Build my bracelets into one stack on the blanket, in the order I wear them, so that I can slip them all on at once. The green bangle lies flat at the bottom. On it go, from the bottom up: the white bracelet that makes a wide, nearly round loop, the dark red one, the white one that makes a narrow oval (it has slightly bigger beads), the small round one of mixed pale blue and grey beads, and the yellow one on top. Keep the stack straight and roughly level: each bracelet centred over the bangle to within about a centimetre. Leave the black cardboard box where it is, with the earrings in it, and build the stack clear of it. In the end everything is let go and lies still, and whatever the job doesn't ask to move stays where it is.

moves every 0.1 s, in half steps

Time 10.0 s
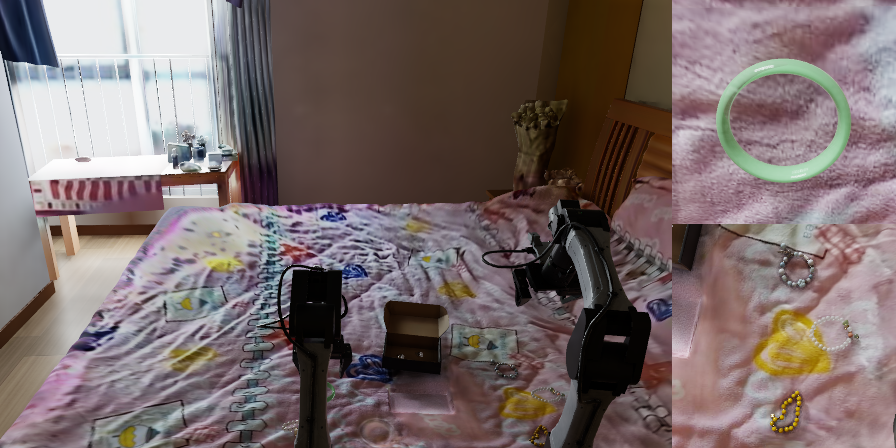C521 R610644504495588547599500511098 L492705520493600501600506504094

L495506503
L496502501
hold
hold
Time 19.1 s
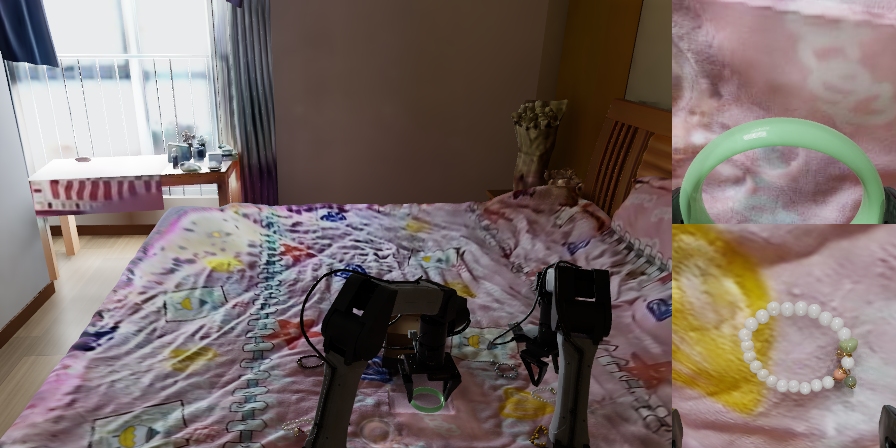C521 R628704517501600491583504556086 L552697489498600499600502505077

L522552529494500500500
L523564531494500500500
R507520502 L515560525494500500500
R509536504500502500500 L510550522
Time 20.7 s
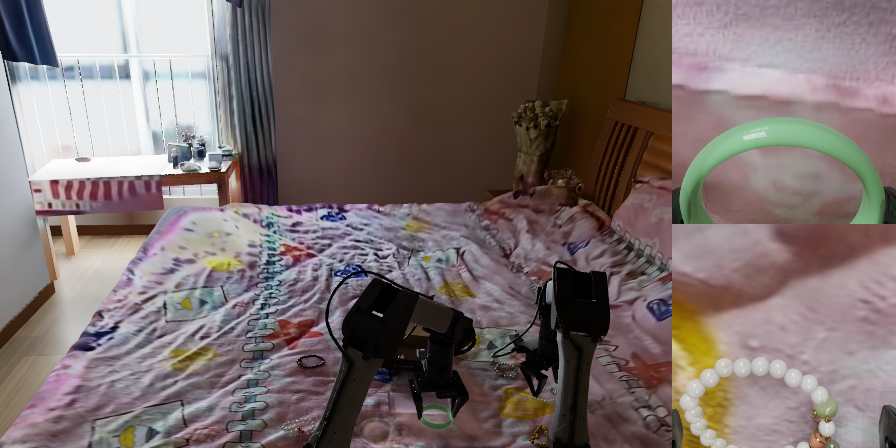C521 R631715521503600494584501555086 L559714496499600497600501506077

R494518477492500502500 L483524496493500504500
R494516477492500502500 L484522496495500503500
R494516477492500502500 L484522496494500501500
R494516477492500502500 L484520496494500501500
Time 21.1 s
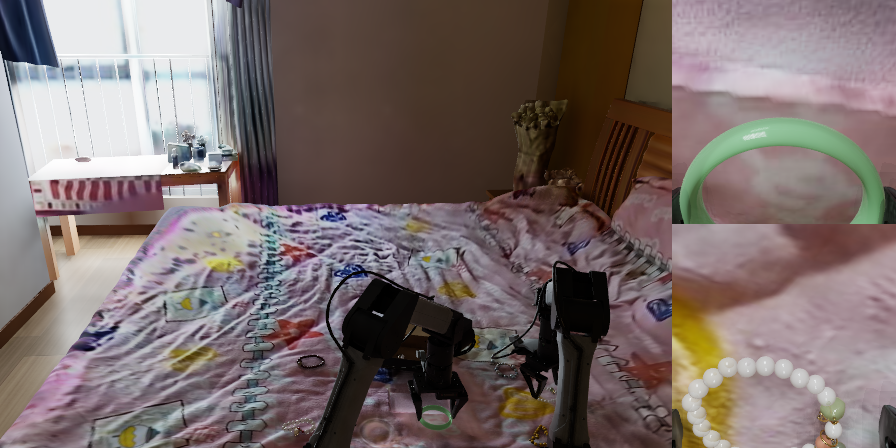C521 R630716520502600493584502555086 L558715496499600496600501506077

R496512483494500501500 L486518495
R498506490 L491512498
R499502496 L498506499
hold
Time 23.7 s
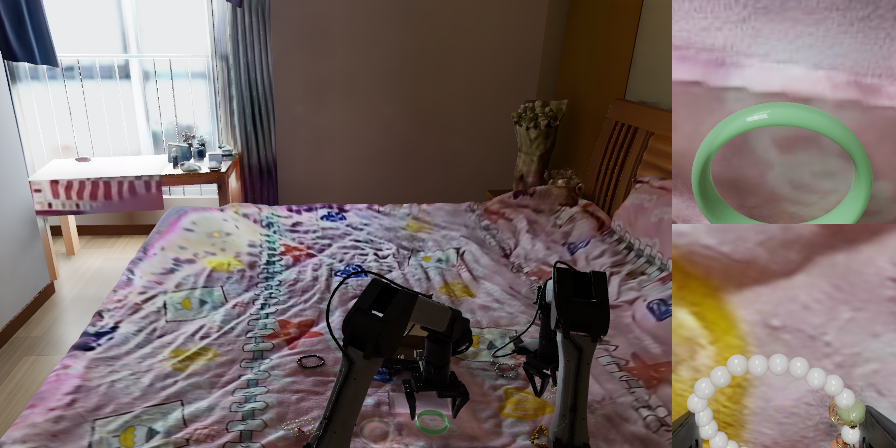C521 R630714518501599489584505554068 L557714495497600493600503505095

R474452496505514497500 L478454518504498499505
R450450490509528494500 L461448535506496499500
R431448487512540491500 L455440549509496496500
R415460481510548491500 L451438560513496495500
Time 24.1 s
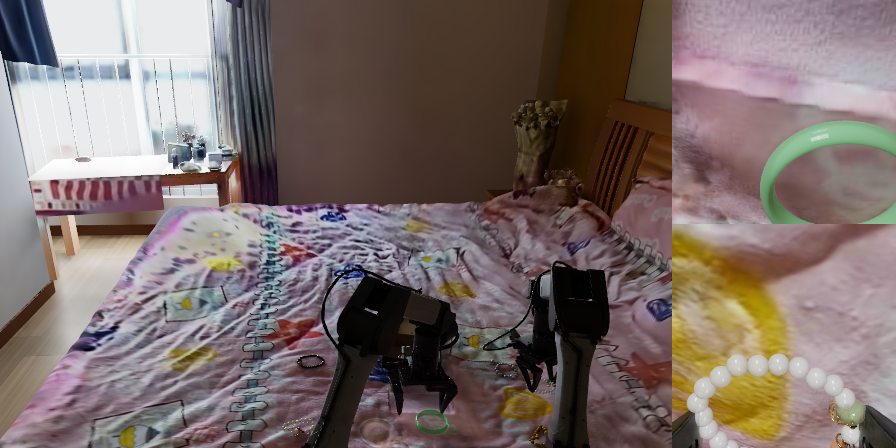C521 R625709516503599490589502546068 L550713498495599489599506508098

R411472475510556491500 L448440563515496494500
R413484473509560494500 L446446563517498496500
R413488473511562493500 L442450564516498498500
R413486475513564493500 L440450565516500500500
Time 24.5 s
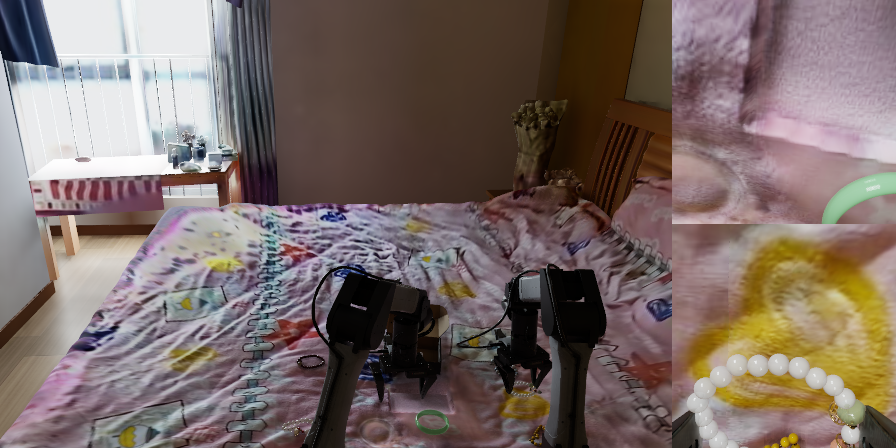C521 R609707510505599490598497520068 L538709507497599490599505514098

R414486477513564493500 L440452565516500500500
R414486477515564492500 L438456563516500500500
R415488476515564492500 L437460562515500502500
R417486476515566494500 L435462562513498503500
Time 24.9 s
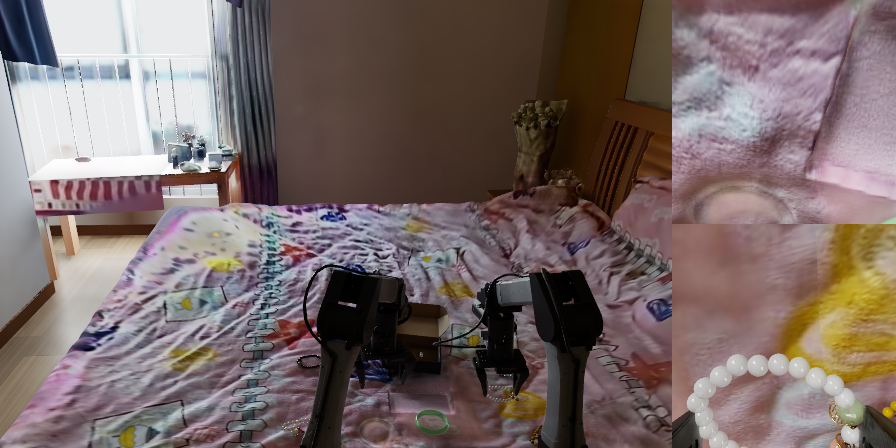C521 R595707506507599492599492492068 L528706516497600494598503517098

R417486476515566494500 L435466562511498503500
R417488476515566494500 L435474560509498504500
R417488474515566494500 L434482558508500506500
R419490473515566494500 L434484556508500506500
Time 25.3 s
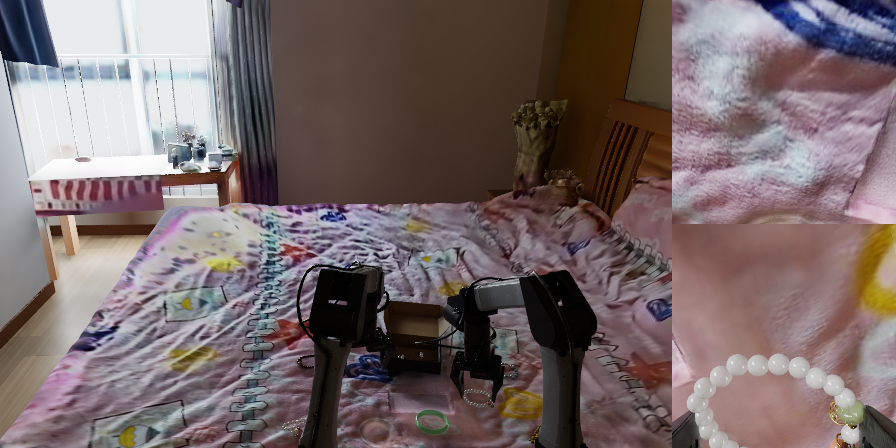C521 R583706502509599493594490468068 L518704524498600497598503521098

R419488473517566494500 L432482559508500506500
R419488473517566494500 L432480557508498506500
R417490476517566494500 L432480559508498506500
R416492480517566496500 L432480557508498506500
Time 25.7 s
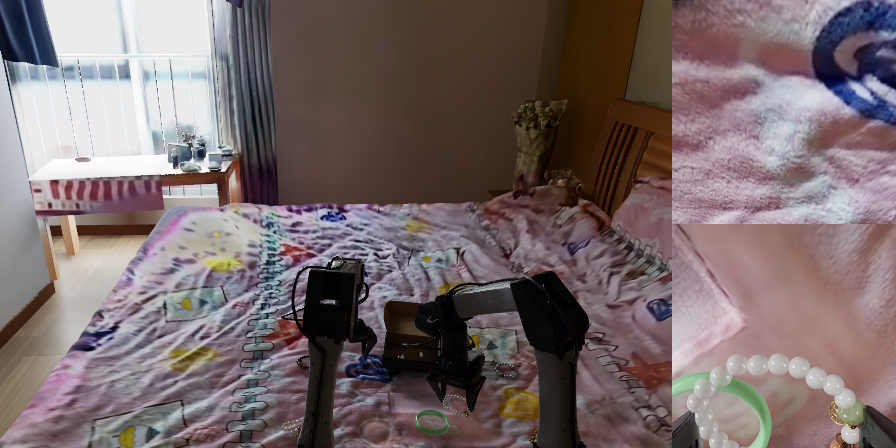C521 R568706496511599496579489440068 L505702533497600499597503524098

R414494485517566496500 L432482557508498506500
R441496495514550497500 L452484539505500505500
R468504502510532498500 L458484536505500505500
R486508510508518498500 L462484537505500505500
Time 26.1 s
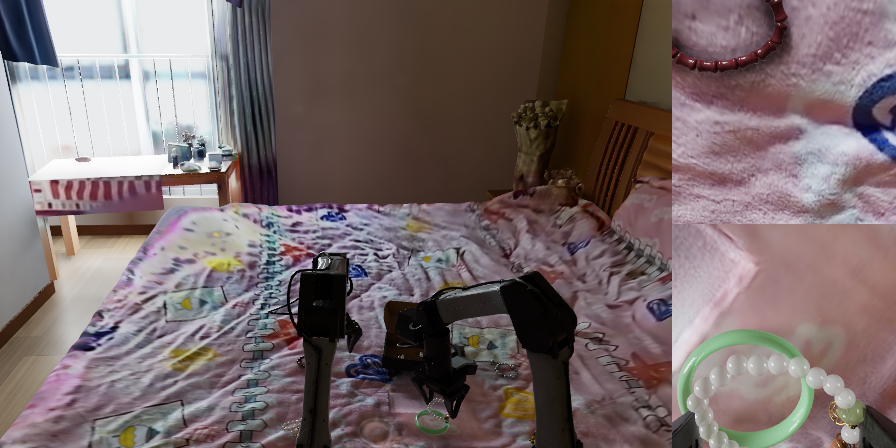C521 R560707493512599497563490423068 L497702539496600500596504526098

R488512509508508498500 L460484539505500505500
R490510509506504499500 L468488527505500505500
R495506503 L473488523505500505500
R496504501 L477486522505500505500
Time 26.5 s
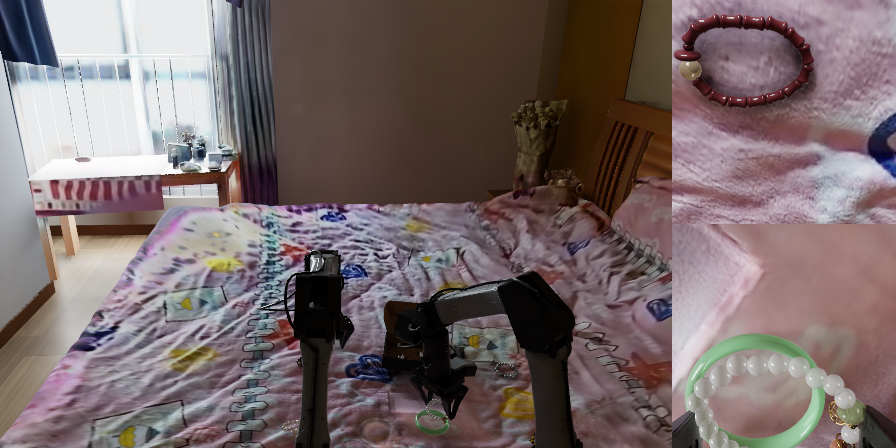C521 R560708494512599498561491421068 L493701543496600501596504527098

R496502501 L477486522503500505500
R494502501 L476488521503498505500
R494502501 L478488520503500505500
R494502501 L480488518503500505500
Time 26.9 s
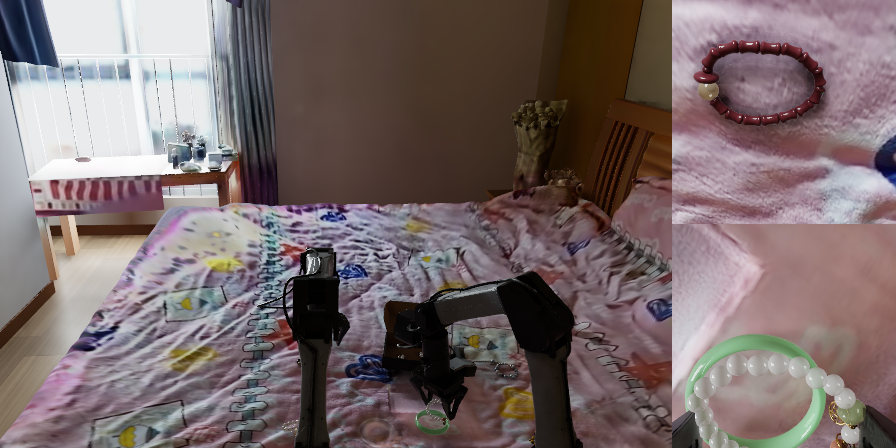C521 R560709494513599498561491421068 L490701545496600501596504528098

R496502501 L480488518505500505500
L479488516505498505500
L485488512503498505500
L488488509503500505500
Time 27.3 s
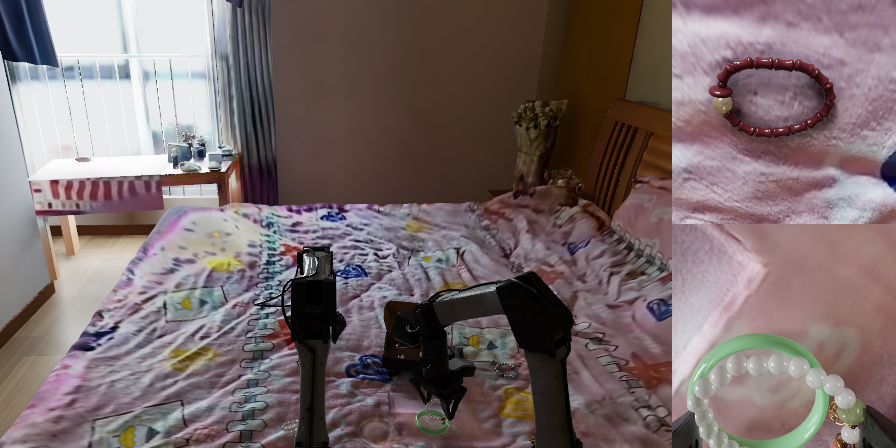C521 R559709495513599499561491421068 L488701547496600502596504529098

L494490508
L494490508
L493490506
L494490508
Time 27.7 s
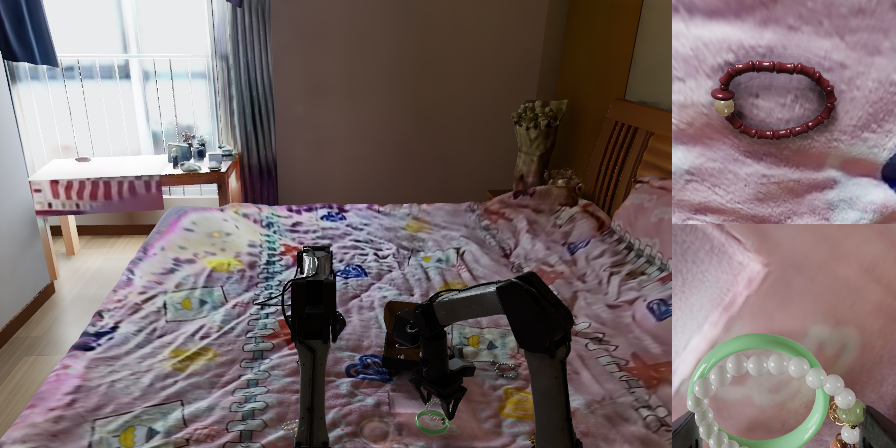C521 R559709495513599499561491421068 L487700547495600503596504529098

L495492505
L497494503
hold
hold
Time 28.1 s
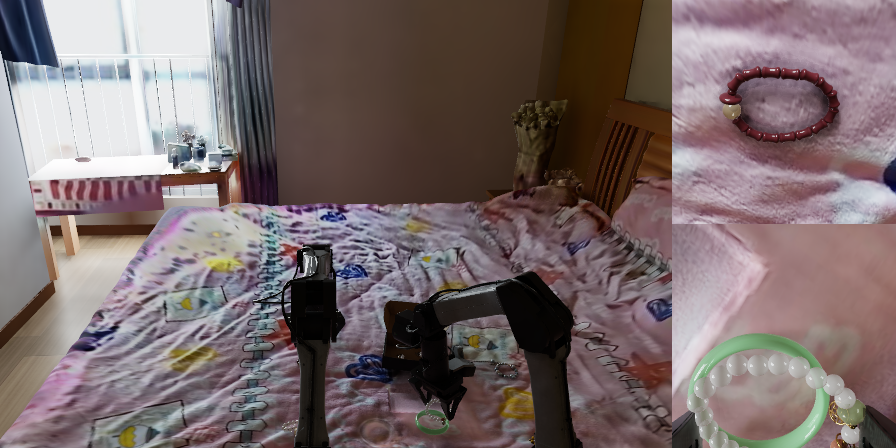C521 R559709495513599499561491421068 L487699548493600504596505529098

hold
hold
R492504500 L497524505500498502495
R481508499 L492546510502496501495
R484510500 L491564504501494504495
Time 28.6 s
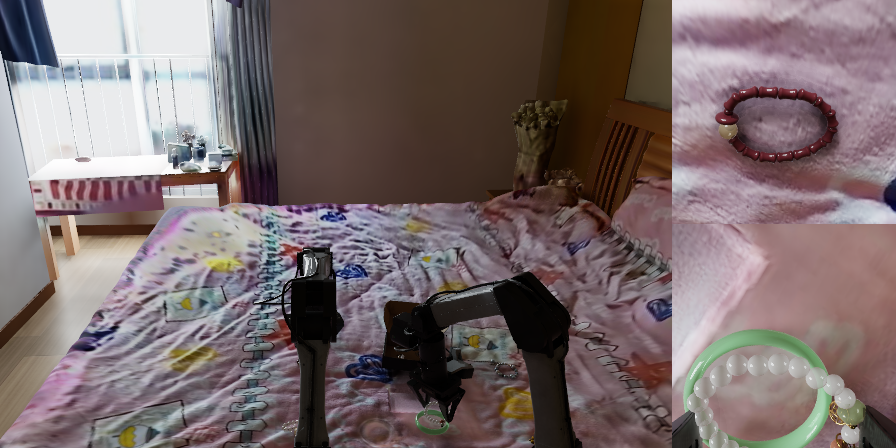C521 R558710494514599498562490422068 L486703550492600506596505529093

R488508503 L490566494495492503500
R492502508 L491552490497492503500
R495500505 L492534494499492502500
R497502503 L494530491496494501500
